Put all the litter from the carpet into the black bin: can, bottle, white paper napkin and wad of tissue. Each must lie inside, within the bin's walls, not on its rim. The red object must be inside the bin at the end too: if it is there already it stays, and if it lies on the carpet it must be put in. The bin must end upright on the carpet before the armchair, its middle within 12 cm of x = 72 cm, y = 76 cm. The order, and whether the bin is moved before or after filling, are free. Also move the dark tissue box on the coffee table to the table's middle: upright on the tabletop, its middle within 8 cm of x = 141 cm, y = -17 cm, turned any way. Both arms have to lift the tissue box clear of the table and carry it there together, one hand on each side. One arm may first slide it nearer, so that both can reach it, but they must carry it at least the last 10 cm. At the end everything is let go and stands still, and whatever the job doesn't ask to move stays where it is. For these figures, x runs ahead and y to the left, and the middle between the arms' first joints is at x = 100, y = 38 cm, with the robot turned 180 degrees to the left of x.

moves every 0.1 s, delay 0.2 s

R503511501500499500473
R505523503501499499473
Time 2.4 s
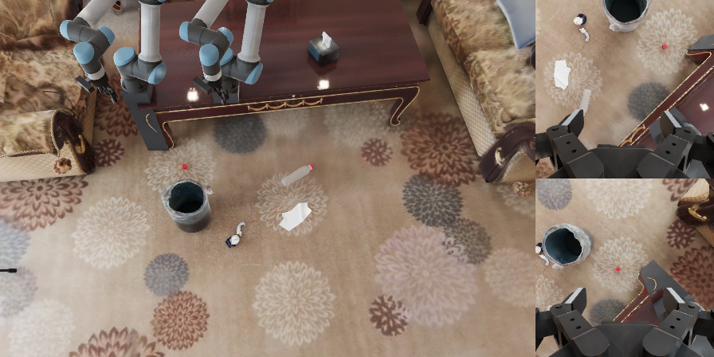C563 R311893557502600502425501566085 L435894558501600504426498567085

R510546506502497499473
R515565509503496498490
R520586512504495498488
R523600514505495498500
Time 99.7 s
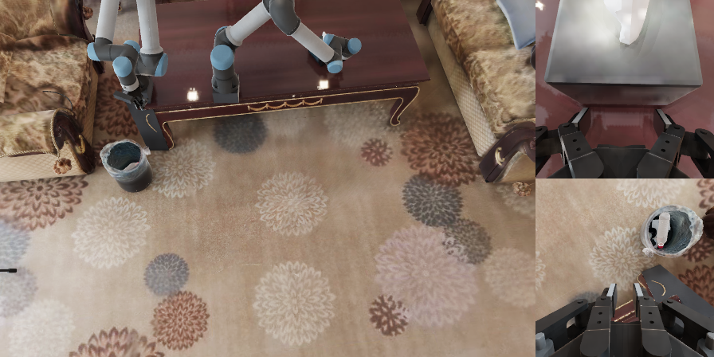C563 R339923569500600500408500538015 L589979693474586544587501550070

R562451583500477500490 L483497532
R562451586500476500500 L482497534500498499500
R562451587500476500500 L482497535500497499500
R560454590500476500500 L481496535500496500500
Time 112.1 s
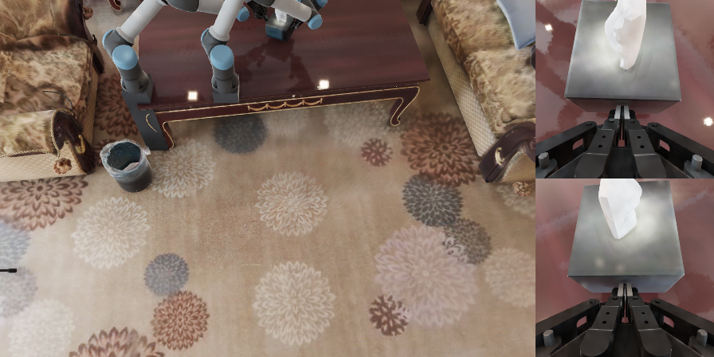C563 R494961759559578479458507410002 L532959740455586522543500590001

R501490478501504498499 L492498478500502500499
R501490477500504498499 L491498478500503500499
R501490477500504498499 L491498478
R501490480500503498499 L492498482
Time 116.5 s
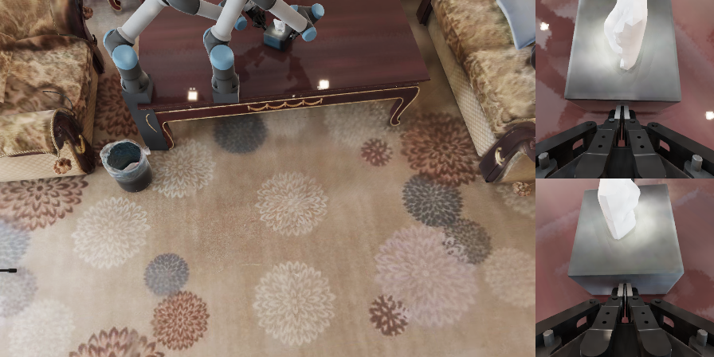C563 R492970750559577477454509412002 L530969730457587524547500588002

R471464514500500500540 L531466484500500501540
R470443516500500500540 L532447484500500501540
R471428515500501499529 L531431485500500500534
R476427513500501499519 L526429488500500500520
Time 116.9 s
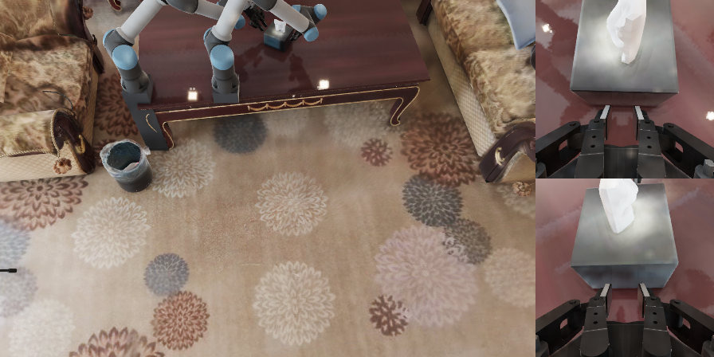C563 R488967751559577476454508412036 L533966728455586524547500588033

R480430511500500499519 L522431490500500499518
R485443508500500499506 L517444493500500499513
R489454506 L513455494
R492469504 L510469496
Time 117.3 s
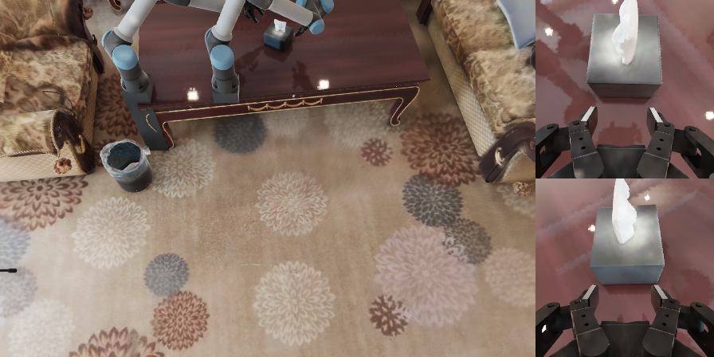C563 R482951755559577476453508412060 L539951725455586523547501588058

R495479503 L507480497
R497487502 L505487498
R498491502 L504492499
R499493502 L503494500
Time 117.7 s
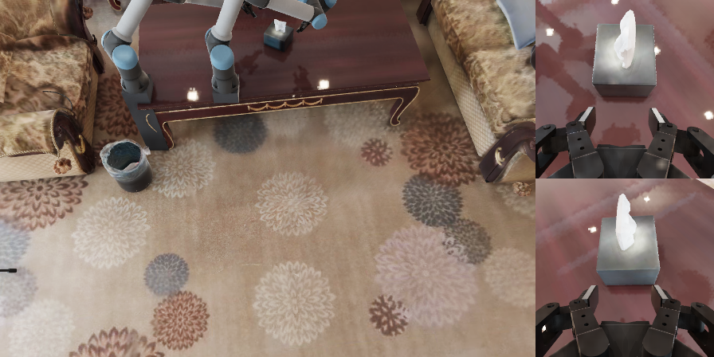C563 R480944755560577476454508412060 L541943724455586523547501588060

R499494501 L503495500
R499495501 L503496500
R500496501 L502497500
R500498501 L502498500
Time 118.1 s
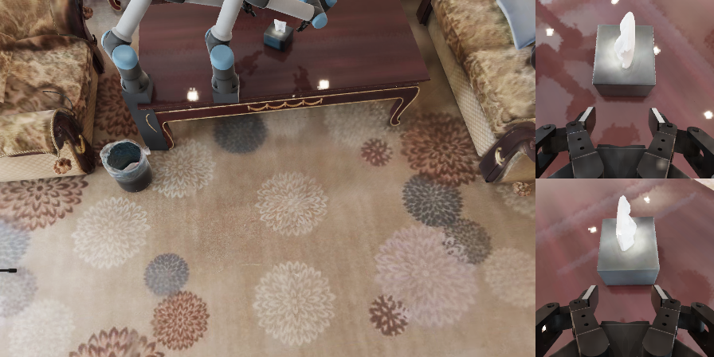C563 R480943756560577476454508412060 L541942723455586523547501588060

hold
hold
hold
hold
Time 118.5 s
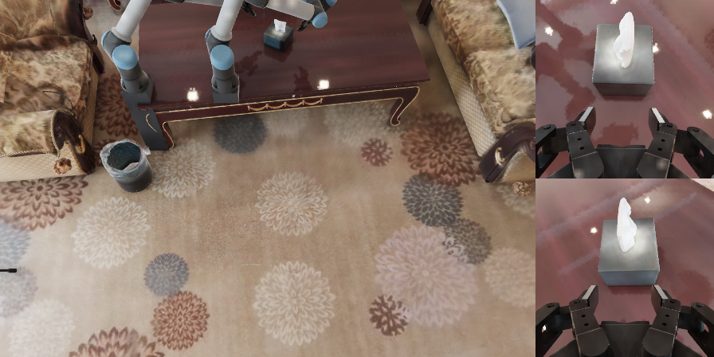C563 R480942756560576476454509412060 L542941723456586523547500588060

hold
hold
hold
hold
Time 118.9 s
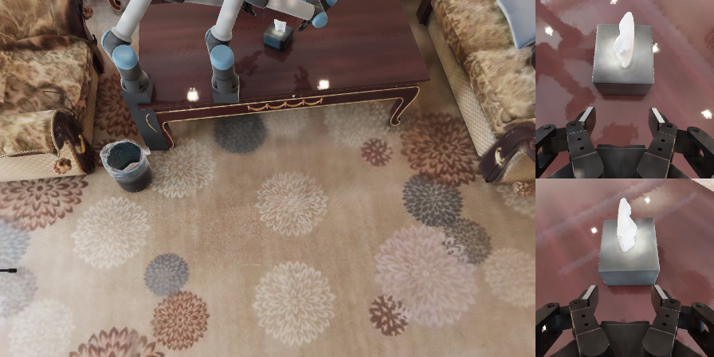C563 R480942756560576476454509412060 L542941723456586523547500588060

hold
hold
hold
hold
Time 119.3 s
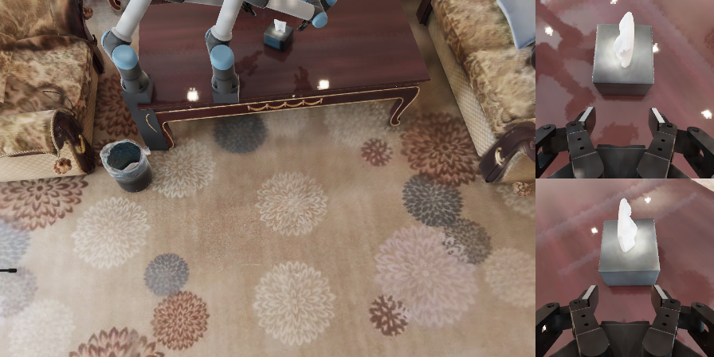C563 R480942756560576476454509412060 L542941723456586523547500588060

hold
hold
hold
hold
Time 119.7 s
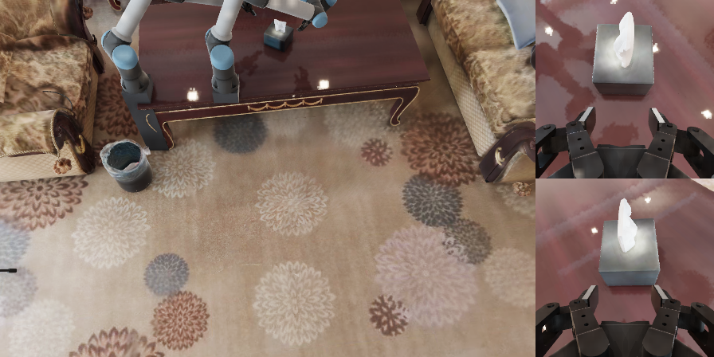C563 R480941756560576476454509412060 L542941723456586523547500588060

done
